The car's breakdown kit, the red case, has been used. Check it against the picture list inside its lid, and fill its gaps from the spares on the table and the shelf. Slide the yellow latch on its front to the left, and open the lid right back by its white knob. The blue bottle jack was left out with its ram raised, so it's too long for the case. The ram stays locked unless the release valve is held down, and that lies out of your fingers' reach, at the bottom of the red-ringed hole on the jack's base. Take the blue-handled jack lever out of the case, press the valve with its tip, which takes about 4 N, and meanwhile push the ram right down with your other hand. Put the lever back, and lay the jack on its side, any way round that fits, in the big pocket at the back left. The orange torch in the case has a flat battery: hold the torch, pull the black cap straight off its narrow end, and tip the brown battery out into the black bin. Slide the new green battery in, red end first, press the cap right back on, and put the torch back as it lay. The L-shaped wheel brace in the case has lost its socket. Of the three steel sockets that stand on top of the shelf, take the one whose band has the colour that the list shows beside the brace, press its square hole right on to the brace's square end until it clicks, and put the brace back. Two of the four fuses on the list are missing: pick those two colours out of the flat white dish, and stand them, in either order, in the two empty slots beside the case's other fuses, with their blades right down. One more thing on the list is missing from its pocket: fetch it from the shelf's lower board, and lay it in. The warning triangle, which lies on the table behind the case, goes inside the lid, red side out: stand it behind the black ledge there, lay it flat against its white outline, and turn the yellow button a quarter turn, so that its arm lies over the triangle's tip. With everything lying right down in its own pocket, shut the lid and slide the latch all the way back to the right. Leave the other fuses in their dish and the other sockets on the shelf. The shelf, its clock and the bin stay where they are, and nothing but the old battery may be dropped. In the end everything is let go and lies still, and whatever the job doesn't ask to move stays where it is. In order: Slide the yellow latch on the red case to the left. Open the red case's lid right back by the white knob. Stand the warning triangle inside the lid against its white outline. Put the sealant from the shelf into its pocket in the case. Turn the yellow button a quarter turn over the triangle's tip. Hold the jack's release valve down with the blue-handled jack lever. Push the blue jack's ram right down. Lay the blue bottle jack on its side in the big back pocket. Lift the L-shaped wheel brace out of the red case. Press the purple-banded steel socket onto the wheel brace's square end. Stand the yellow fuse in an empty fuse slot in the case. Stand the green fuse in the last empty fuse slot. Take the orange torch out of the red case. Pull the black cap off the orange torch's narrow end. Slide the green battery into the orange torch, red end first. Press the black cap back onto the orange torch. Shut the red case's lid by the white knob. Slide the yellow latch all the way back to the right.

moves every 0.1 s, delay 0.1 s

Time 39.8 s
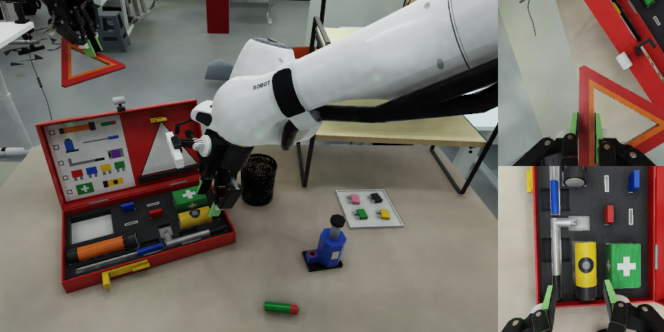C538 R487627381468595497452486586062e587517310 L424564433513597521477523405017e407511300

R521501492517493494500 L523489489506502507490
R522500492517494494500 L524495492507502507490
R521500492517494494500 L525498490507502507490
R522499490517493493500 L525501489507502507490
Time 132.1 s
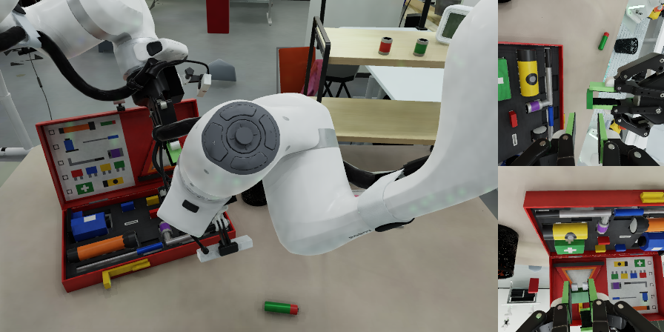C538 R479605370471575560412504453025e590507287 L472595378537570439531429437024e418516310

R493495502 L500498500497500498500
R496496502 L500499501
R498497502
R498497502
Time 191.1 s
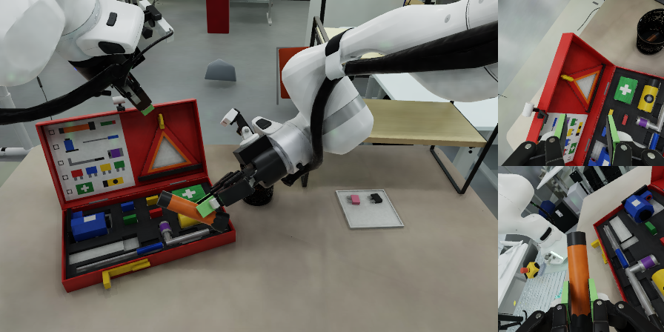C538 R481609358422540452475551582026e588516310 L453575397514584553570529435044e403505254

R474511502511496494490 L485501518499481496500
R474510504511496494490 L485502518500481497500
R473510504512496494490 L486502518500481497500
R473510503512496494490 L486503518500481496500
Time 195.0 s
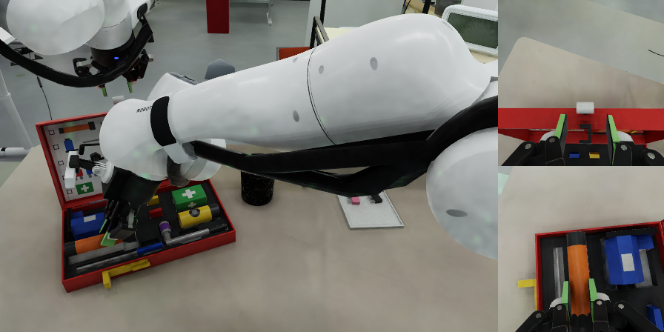C538 R437632361450584479461500592026e559535309 L437579416479585548592500539044e414504273

R500509500
R499505500
R499505500
R499506500
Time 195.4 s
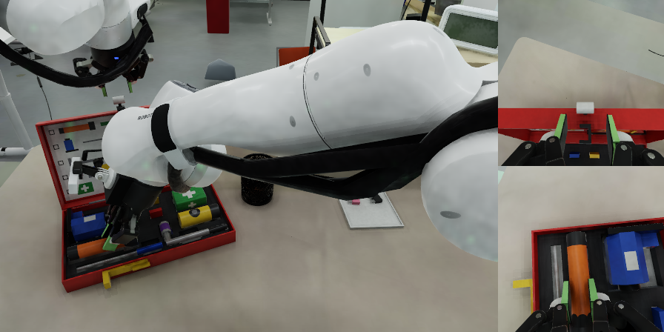C538 R438635361450584479461500592026e558536310 L437579416479585549592500539044e414504273

R499505500
R499502500
hold
hold
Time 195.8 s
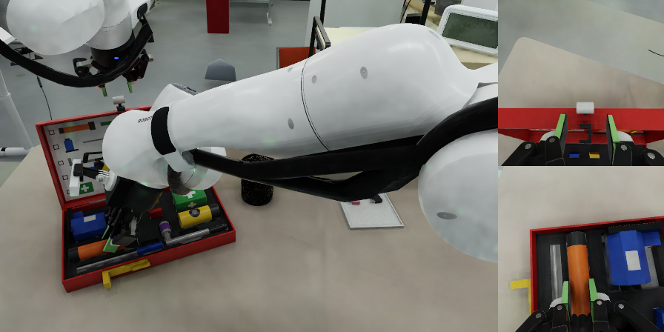C538 R437636361450584479461500592026e558536310 L437579416479585549592500539044e414504273

hold
hold
hold
R499501500500500501514
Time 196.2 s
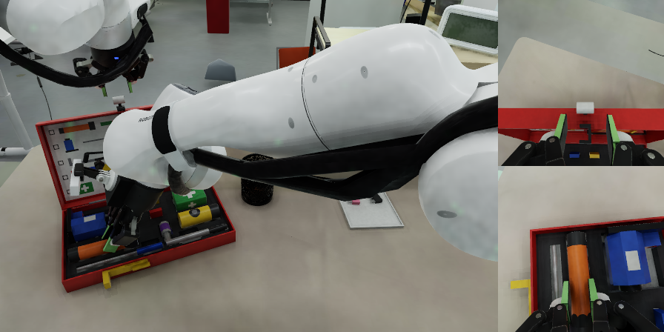C538 R437636361450584479461500592026e558536310 L437579416479585549592500539044e414504273

R499500500500500501509
R500500500500500500509
R501498500
R501482500
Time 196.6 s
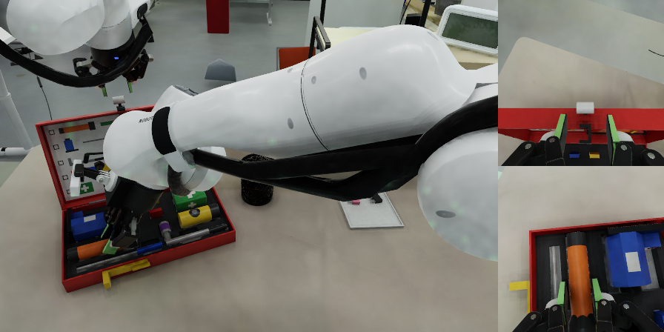C538 R437636361449583479461500592034e559535310 L437579416479585549592500539044e414504273

R501465500
R510463499
R519476499
R527495500
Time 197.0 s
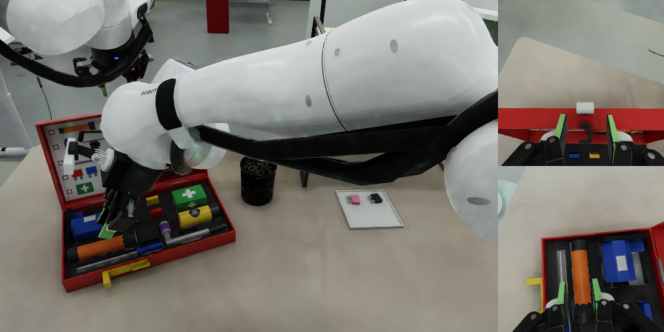C538 R439624361449583478461500592034e562531308 L437579416479585549592500539044e414504273

R529498499
R530500499
R530500498
R529499499
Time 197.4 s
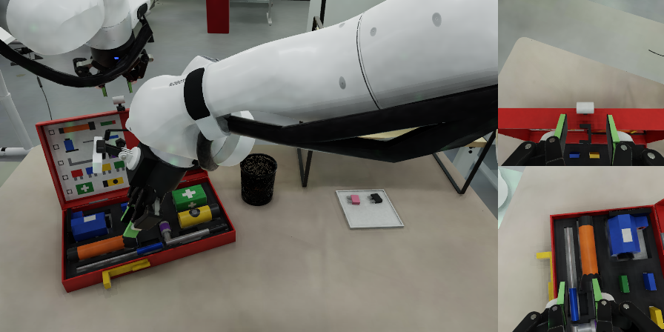C538 R452624361450584479461500592034e569524306 L437579416479585549592500539044e414504273

R530499498
R530499499
R529499498
R529498499
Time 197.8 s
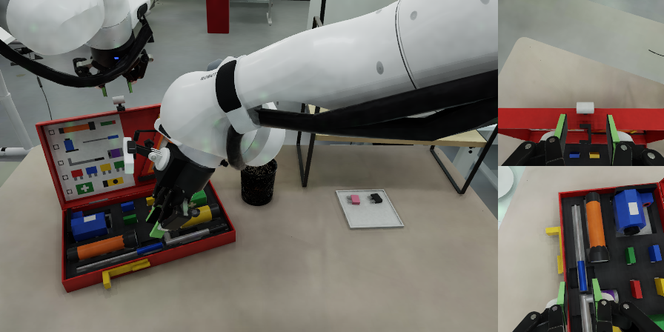C538 R462624361450584479461500592034e575519304 L437579416479585548592500539044e414504273

R529499498
R530499499
R530500499
R530499499
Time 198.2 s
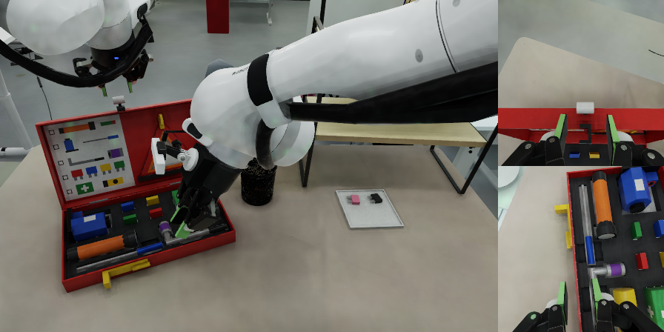C538 R476624362450584479461500592034e582514301 L437579416479585548592500539044e414504273

R530499498
R530498498
R529499499
R530499499
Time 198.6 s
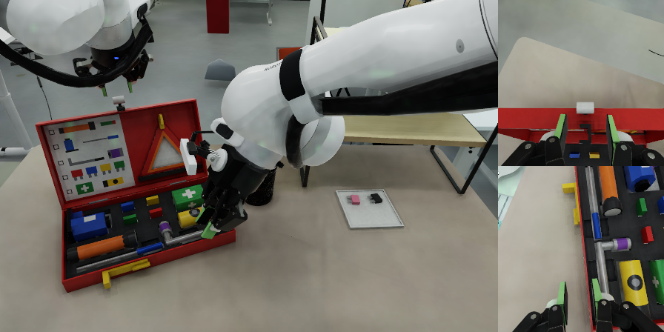C538 R488624362450584479461500592034e588511298 L437579416479585548592500539044e414504273

R530499498
R518499498
R515499499
R514500499
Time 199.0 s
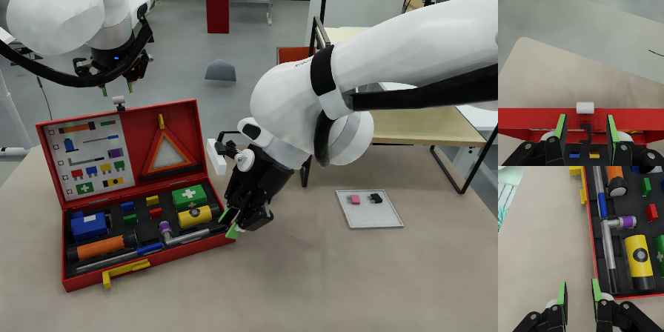C538 R496624362449584479461500592034e592509295 L437579416479585548592500539044e414504273

R519499499
R512497499
R508498499
R508501499
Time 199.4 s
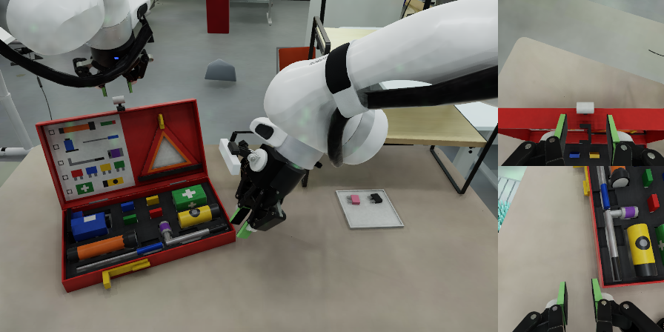C538 R501624362449584479461500592034e594508294 L437579416479585548592500539044e414504273

R510500499
R509498499
R508498499
R509499499
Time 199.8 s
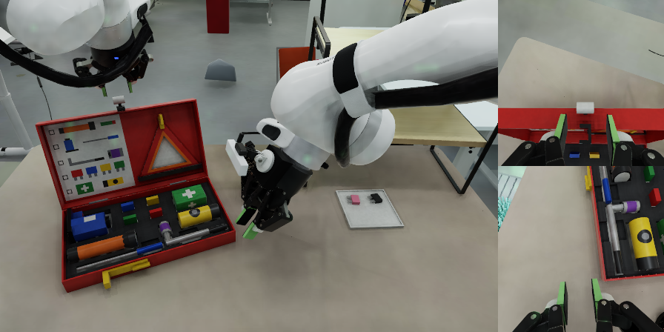C538 R505624362449584479461500592034e596507293 L437579416479585548592500539044e414504273

R509499499
R505499499
R502499500
hold
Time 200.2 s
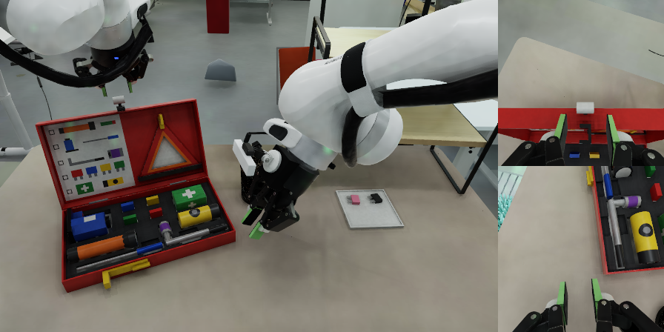C538 R507624362449584479461500592034e597507293 L437579416479585548592500539044e414504273

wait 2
L498507504
L496512507
L496515509
L498511508
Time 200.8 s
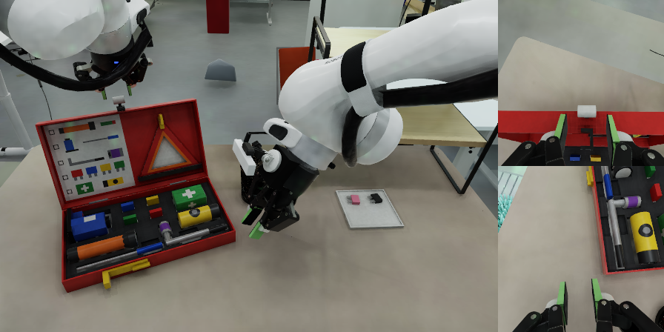C538 R507624362449583479461500592034e597507293 L435583418479585548592500539044e414504275

L499507505
L498506505
L498507505
L498507505
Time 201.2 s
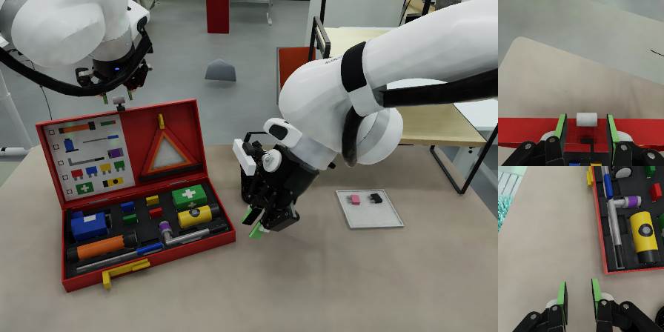C538 R507624362449583479461500592034e597507293 L434586420479585548592500539044e414505278

L499506505
L499504504
L500502503
hold
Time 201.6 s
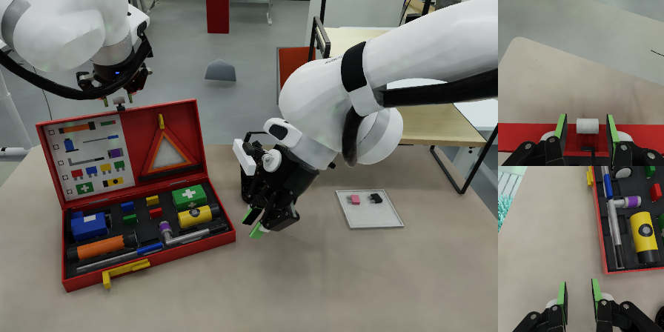C538 R507623362449583479461500592034e597507293 L434588421479585548592500539044e413505279

L500500502500500500460
L500501502500500500460
L500501502500500500460
L500501501500500500466
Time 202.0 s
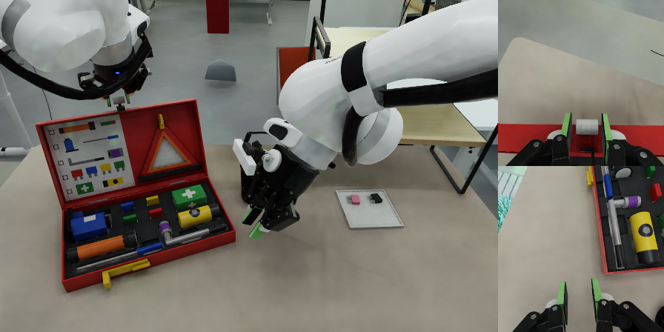C538 R507623362449583479461500592034e597507293 L434588421479585548592500539029e413505280

L500500500500500500475
L500500500500499500475
L500500500500499500475
L503495491499500500490
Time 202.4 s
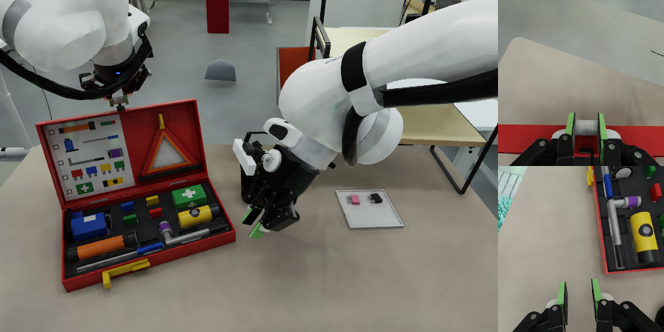C538 R507623362449583479461500592034e597507293 L434588421479585548592500540025e413505278

L507491481498500499490
L512488470496500499490
L513488466496500499490
L514491466496500498490
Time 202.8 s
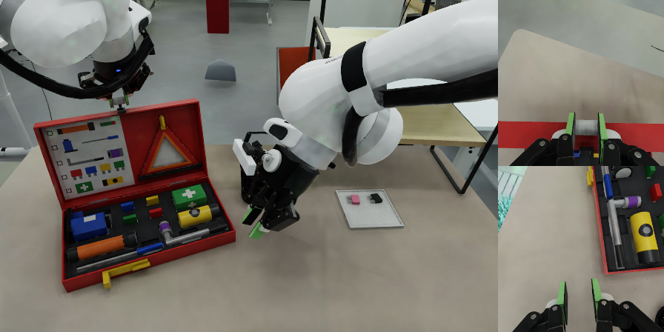C538 R507623362449583479461500592034e597507293 L438584412480587545592501540025e414504272

L514494465496500498490
L510496474
L510499475498500499490
L511500472497500498490
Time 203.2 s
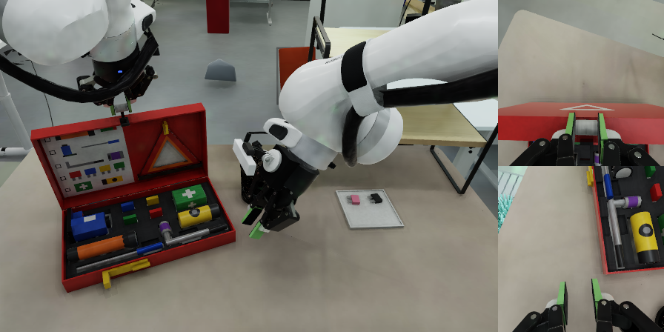C538 R507623362449583479461500592034e597507293 L442582401481589542592501540025e415504262

L512501469497500498490
L512504469497500498490
L512506471497500498490
L512507469496500498490
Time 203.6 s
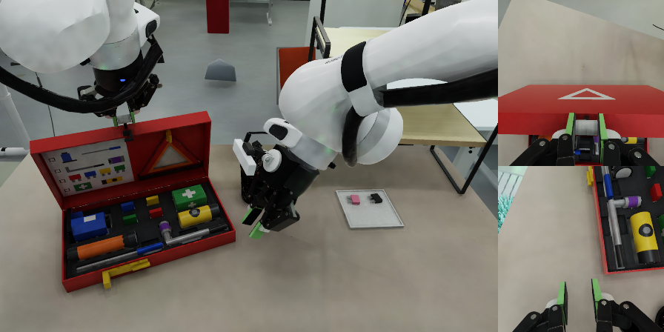C538 R507623362449583479461500592034e597507293 L448583389483591537592501540025e415505255

L512511469497500499490
L512513470497500499490
L512514470497500499490
L512517470496500498490
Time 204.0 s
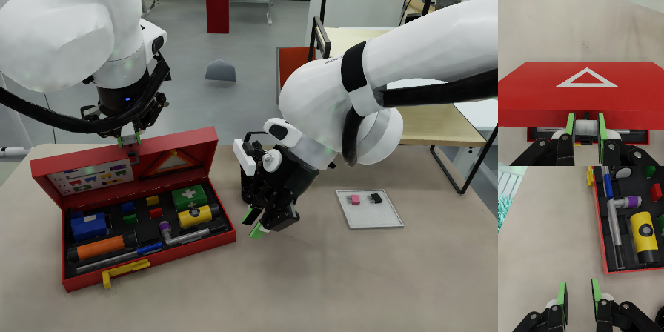C538 R507623362449583479461500592034e597507293 L453588377485593533592501540025e414506248

L511519472496500498490
L510519473497500498490
L510522476498500499490
L509524476497500499490
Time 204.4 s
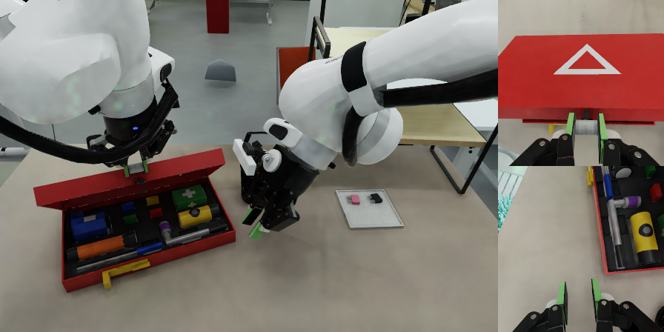C538 R507623362449583479461500592034e597507293 L457596366487595528592501540025e412507244

L508523479497500498490
L507525481497500498490
L507527482497500498490
L506525484
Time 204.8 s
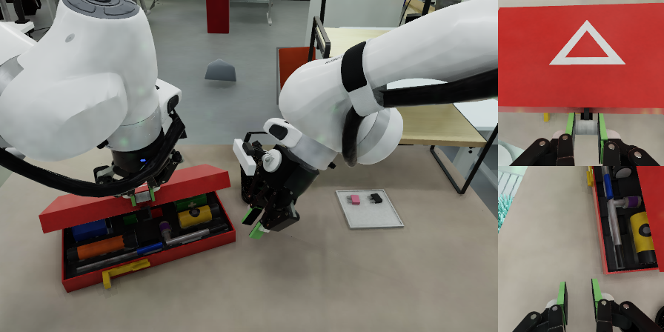C538 R507623362449583479461500592034e597507293 L461606358489597523592501540025e412507243

L505526486498500499490
L505528487497500499490
L504525489497500499490
L502521493498500499490
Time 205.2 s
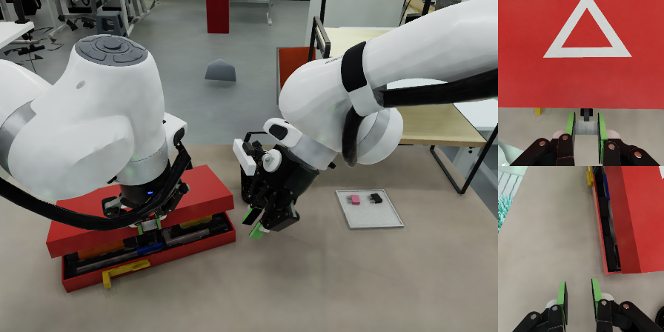C538 R507623362449583479461500592034e597507293 L463617353491598519592501540025e412507246

L501516495
L502520494498500499490
L501515496
L500511498
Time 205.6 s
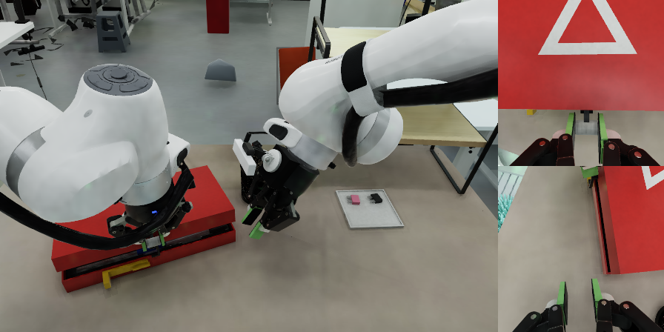C538 R507623362449583479461500592034e597507293 L464623351492598517592501540025e413506249

L500508498500500499490
L500509498
L500509499499500499490
L500508499
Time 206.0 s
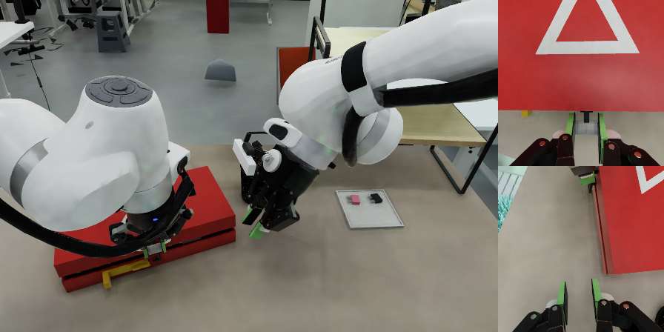C538 R507623362449583479461500592034e597507293 L464626350492598517592500540025e413506251

L500508499
L500506499
L499504499
L499502500
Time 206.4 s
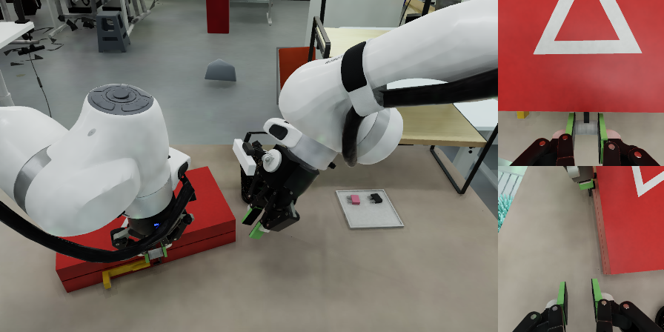C538 R507623362449583479461500592034e597507293 L464629350493598516592500540025e414505253

hold
hold
L499500500499500500519
L499500500499500500519
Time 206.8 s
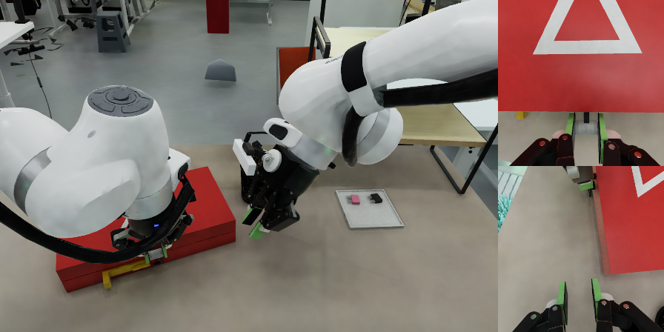C538 R507623362449583479461500592034e597507293 L464629350493598516592500540025e414505253

L500500500500500500519
L501499500500500500513
L501499500500500499505
hold
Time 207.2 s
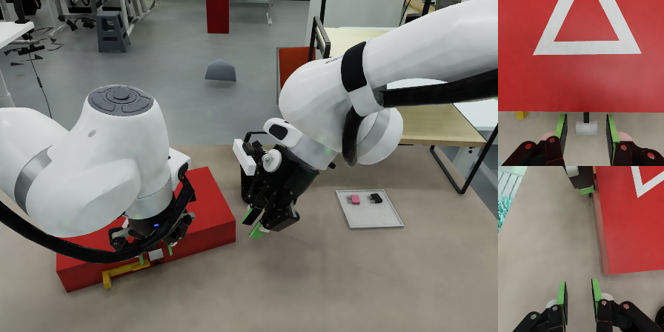C538 R507623362449583479461500592034e597507293 L465629350493599516592500540044e414505253

hold
L500499499
L496485498499500500500
L493471496498500499500
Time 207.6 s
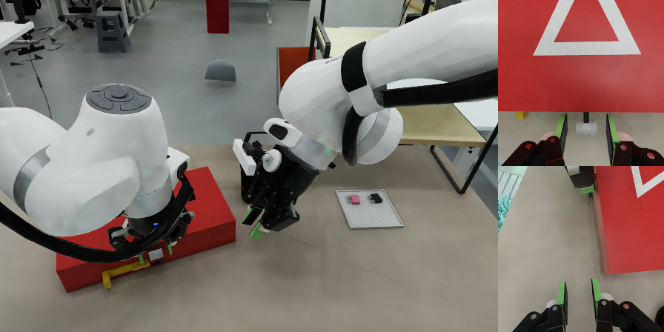C538 R507623362449583479461500592034e597507293 L464627350493599515592500540044e413506251

L484475492495500498500
L477493488492500497500
L471507488490500496500
L473504489491501496500
